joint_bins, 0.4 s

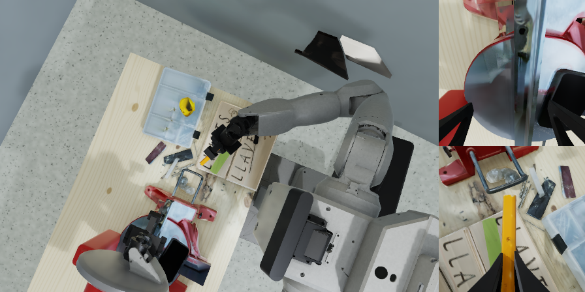R joints 16 -38 16 129 13 -52 55, 351 -121 143, 23 51 -83, 90 -43 -1, 13. L joints 34 61 -54 -115 -28 46 85, 460 261 176, 4 3 -100, -100 2 -4, 89. Camera 318 -71 1494, 2 -5 -100, -93 -38 0

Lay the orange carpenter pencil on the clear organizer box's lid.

116 130 118 112 131 133 144 0 128 128 128 128 128 128 128 253
